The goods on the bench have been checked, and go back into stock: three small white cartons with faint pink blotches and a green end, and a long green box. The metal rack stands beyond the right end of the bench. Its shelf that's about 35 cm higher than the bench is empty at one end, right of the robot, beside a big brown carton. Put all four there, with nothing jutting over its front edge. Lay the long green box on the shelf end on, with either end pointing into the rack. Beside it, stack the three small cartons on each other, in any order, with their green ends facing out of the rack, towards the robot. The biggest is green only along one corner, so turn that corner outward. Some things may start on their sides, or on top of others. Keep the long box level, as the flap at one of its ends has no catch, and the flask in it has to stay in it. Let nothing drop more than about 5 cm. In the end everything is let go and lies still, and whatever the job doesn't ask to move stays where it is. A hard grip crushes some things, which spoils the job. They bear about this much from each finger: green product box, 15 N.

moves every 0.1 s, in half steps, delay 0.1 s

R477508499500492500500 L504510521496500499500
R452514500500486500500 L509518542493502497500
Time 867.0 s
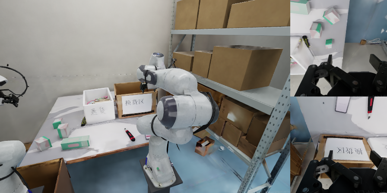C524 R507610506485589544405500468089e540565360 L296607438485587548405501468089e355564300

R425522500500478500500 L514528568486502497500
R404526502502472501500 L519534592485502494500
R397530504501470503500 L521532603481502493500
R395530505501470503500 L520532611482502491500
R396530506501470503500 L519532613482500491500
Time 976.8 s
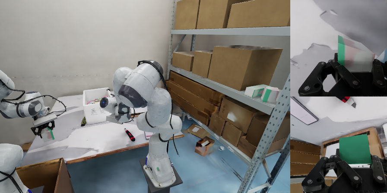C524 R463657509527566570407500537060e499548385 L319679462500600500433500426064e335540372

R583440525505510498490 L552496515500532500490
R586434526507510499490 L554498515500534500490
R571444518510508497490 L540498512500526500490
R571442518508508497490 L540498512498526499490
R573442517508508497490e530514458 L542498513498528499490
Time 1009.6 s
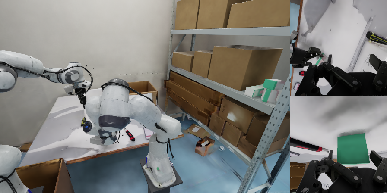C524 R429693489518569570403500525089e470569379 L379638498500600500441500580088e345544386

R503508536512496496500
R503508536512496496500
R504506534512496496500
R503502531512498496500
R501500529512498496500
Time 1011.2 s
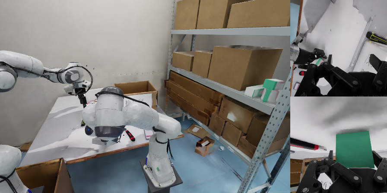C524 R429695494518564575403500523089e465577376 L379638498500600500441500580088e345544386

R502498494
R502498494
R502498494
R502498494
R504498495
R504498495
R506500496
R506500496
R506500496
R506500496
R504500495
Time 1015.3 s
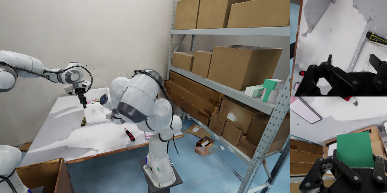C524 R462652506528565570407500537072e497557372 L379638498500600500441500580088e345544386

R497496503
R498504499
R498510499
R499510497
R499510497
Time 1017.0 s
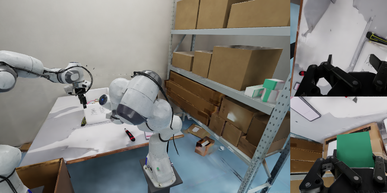C524 R461652507528565571407500537072e496557372 L379638498500600500441500580088e345544386

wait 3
R520484508500502500490
R541472516500504500490
R574450530500508500490
R603434539501512498490
R625422544501512498490
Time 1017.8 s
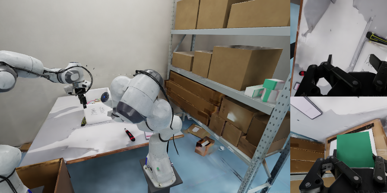C524 R468647511531566569409499542072e498556373 L379638498500600500441500580088e345544386

R636414542501514496490
R641406542504512495490
R641402540507514494490
R643400541509514495490
R643400541507514494490
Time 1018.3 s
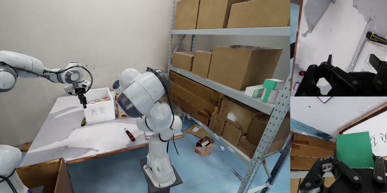C524 R492634522537567564414499552072e500554374 L379638498500600500441500580088e345544386

R643398541507514494490
R638398543505514493490
R634398541504514495490
R631398538502514494490
R632402532501514496490
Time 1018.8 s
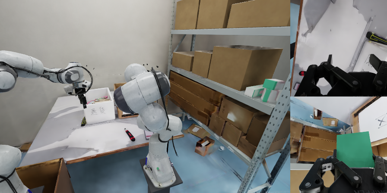C524 R519617531546565560421498561072e498553377 L379638498500600500441500580088e345544386

R631408529500514496490
R630414525499514497490
R629418522496514499490
R612430517496512500490
R596440513496510500490
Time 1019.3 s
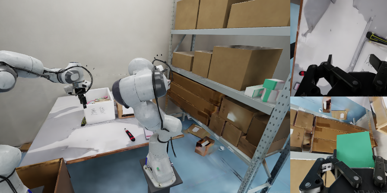C524 R545600534554564555429499571072e496551381 L379638498500600500441500580088e345544386

R582450510496508500490
R557464508
R558464502496504500490
R562460497498504499490
R571454494498506499490
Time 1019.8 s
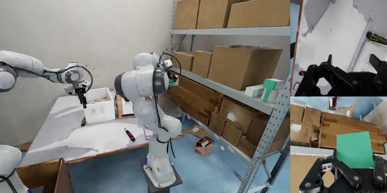C524 R560592534557564551435499576072e497549386 L379638498500600500441500580088e345544386

R558462495
R559462492496504499490
R563462489496504500490
R571458485496506500490
R558464489
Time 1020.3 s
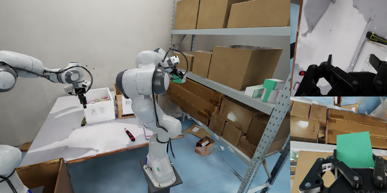C524 R574585530561564547440498580072e498548387 L379638498500600500441500580088e345544386

R559466487496504499490
R561466483496504499490
R567462478496506499490
R554466483
R556466479497504501490
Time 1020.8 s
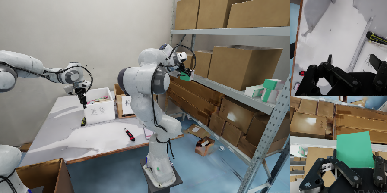C524 R587578525564564543445499584072e499547389 L379638498500600500441500580088e345544386

R559466476497504501490
R566464470497504501490
R555470477
R554472474496502499490
R555472470496504500490
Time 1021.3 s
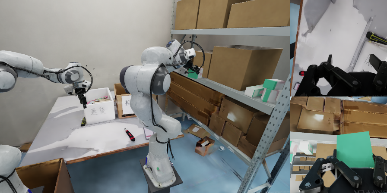C524 R600573518566564539450498587072e500546390 L379638498500600500441500580088e345544386

R560468464496504500490
R550472473496502500490
R551472469498502499490
R554472468498502499490
R561470462497504501490
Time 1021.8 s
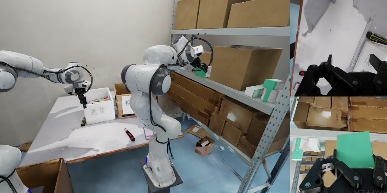C524 R611568510568564535456498590072e501546390 L379638498500600500441500580088e345544386

R549476468
R551474469496502500490
R553474470496502500490
R562472465496504500490
R552476473
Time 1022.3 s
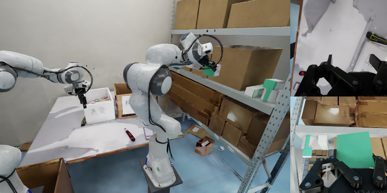C524 R623563500570564531461498592072e503545391 L379638498500600500441500580088e345544386

R555476475498502499490
R560476475497502501490
R566474470497504501490
R557476478
R558476478496502500490
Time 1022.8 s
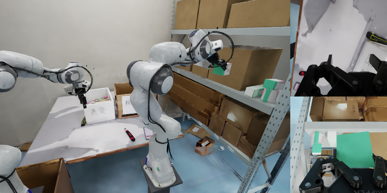C524 R635558492572564526467498594072e506543393 L379638498500600500441500580088e345544386

R562476480496502500490
R570476476497504501490
R558480485
R564480487497502501490
R567480488497502501490
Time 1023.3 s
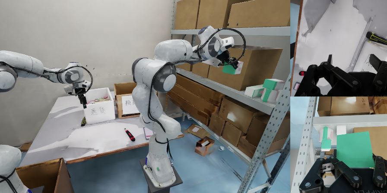C524 R648555484574564522473499596072e510542397 L379638498500600500441500580088e345544386

R575476485499502502490
R563480493
R567482495499500502490
R571484501501500503490
R579482502503500503490
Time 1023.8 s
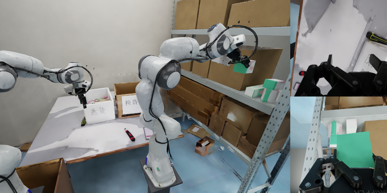C524 R661551476576564516479501598072e516540403 L379638498500600500441500580088e345544386

R566484507
R573486512503498503490
R579486517503500503490
R588486518503500503490
R575488522
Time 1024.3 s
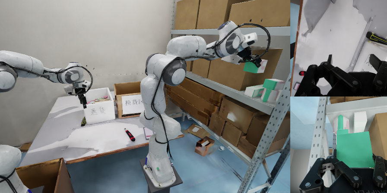C524 R675550472576564512484501599072e525539410 L379638498500600500441500580088e345544386

R582492527502498501490
R586494533502500501490
R594494534
R581494535503498499490
R585494534503498499490
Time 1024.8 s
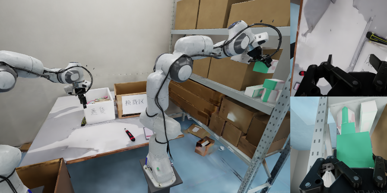C524 R690550471576565508489501599072e535540421 L379638498500600500441500580088e345544386

R589494536503500499490
R597492537504500500490
R581492535
R583500536502498501490
R586506537502498501490
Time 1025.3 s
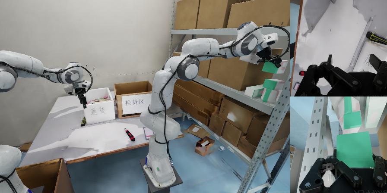C524 R705551472576565505493501600072e548544431 L379638498500600500441500580088e345544386

R581506535502498501490
R566522533
R547534534
R528540537504494501490
R514522536504492500490
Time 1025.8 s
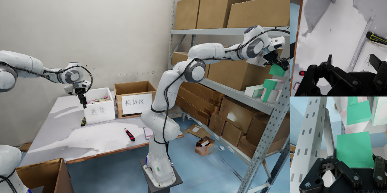C524 R717558472575566500497503600072e558550438 L379638498500600500441500580088e345544386

R505516535507492499490
R500512532510492497490
R498516532510492497490
R497520529510492497490
R494520530509492499490
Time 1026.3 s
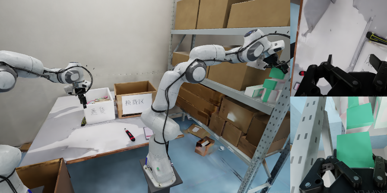C524 R718561473576565500497504600072e559551439 L379638498500600500441500580088e345544386

R492520529509492499490
R490518530509492499490
R490518530510492497490
R488512530509492499490
R486506529509494499490e484494507
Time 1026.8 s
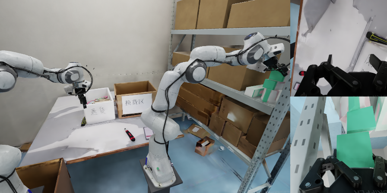C524 R719565473576565501496504600072e559551439 L379638498500600500441500580088e345544386

R485500531509494499490e484494507
R485500531509494499490
R487502532509492499490
R488502530509492499490
R489502522507494499490
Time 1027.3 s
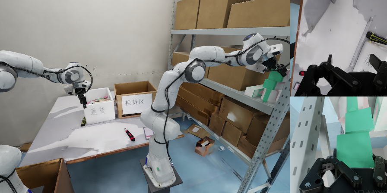C524 R719565475576565502496501600072e559551440 L379638498500600500441500580088e345544386

R490500513504494500490
R491500505
R491498501
R492498499
R494498500
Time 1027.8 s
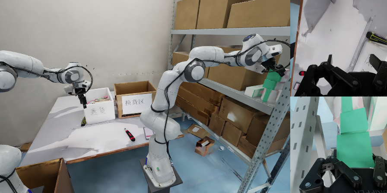C524 R718565477576564505494500600072e558551440 L379638498500600500441500580088e345544386

R496498500
hold
hold
hold
hold
R499500502499500502517
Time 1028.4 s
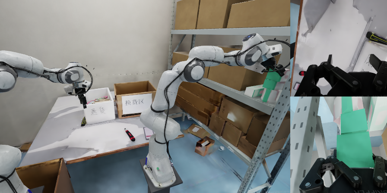C524 R717565477576565506493499600072e557550440 L379638498500600500441500580088e345544386

R499500502499500502517
R500500500500500500517
R500500500500500500513
hold
R503504499
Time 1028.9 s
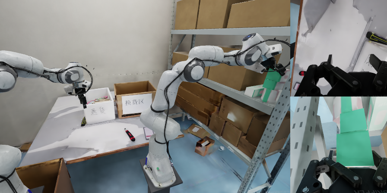C524 R717564477576564506493499600088e557550440 L379638498500600500441500580088e345544386

R503506499
R503504499
R503504497
R503504497
R503504497
R484490498
R465472497
R431448494
R400426490
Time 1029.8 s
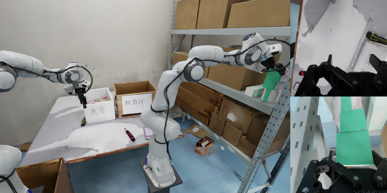C524 R716562477577564507492499600088e554548437 L379638498500600500441500580088e345544386

R371416483
R353416475
R359434471503504503500
R376454470503504503500
R400472475
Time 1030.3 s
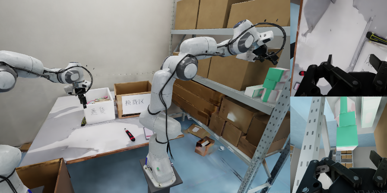C524 R694545475576564506491501600088e541542427 L379638498500600500441500580088e345544386

R423482482
R449492488
R461494491501506498500
R466494488501508498500
R468492489501508498500
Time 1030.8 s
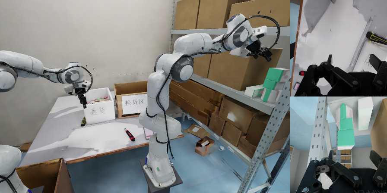C524 R684542473576565507490500600088e533539419 L379638498500600500441500580088e345544386

R468492487503508499500
R471490486503506499500
R474492485503506499500
R474492485501506498500
R475494488501508498500
